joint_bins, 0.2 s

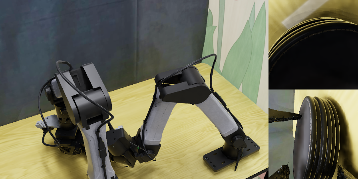R joints 72 126 51 49 38 107, 253 196 36, 81 48 -33, -29 -18 -94, 50. L joints 1 99 60 -49 2 -54, 294 225 40, 2 -5 -100, 81 -58 4, 91. Camera -488 415 905, 68 -37 -63, -48 -88 0

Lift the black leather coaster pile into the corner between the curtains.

127 130 131 127 127 127 136 128 127 127 128 128 128 234
